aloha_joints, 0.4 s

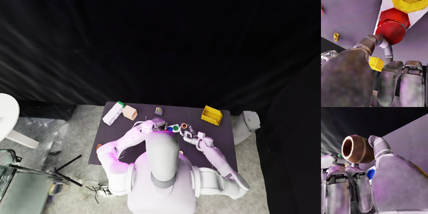R joints 6 -52 64 102 86 -30 -31, 431 -159 149, 92 34 19, 32 -94 12, 44, tips -48 -70 200, -47 -128 201, -25 -78 97, -4 -80 91, 14 -85 82. L joints 49 -35 23 93 -113 16 -13, 435 -5 68, -11 -38 -92, 96 -26 0, 12, tips -39 91 189, -40 113 191, -22 83 95, -3 85 90, 15 90 78. Camera -93 -1 1357, 50 3 -87, 4 -100 -1
[0.864, -0.611, 0.409, 1.616, -1.973, 0.274, -0.230, 0.12, -0.039, 0.091, 0.189, -0.040, 0.113, 0.191, -0.022, 0.083, 0.095, -0.003, 0.085, 0.090, 0.015, 0.090, 0.078, 0.102, -0.913, 1.122, 1.778, 1.498, -0.524, -0.547, 0.46, -0.048, -0.070, 0.200, -0.047, -0.128, 0.201, -0.025, -0.078, 0.097, -0.004, -0.080, 0.091, 0.014, -0.085, 0.082]

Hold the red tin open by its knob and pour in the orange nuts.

[0.822, -0.669, 0.473, 1.576, -1.871, 0.191, -0.066, 0.06, -0.039, 0.091, 0.189, -0.040, 0.113, 0.191, -0.022, 0.083, 0.095, -0.003, 0.085, 0.090, 0.015, 0.090, 0.078, 0.102, -0.913, 1.122, 1.778, 1.498, -0.524, -0.547, 0.31, -0.048, -0.070, 0.200, -0.047, -0.128, 0.201, -0.025, -0.078, 0.097, -0.004, -0.080, 0.091, 0.014, -0.085, 0.082]
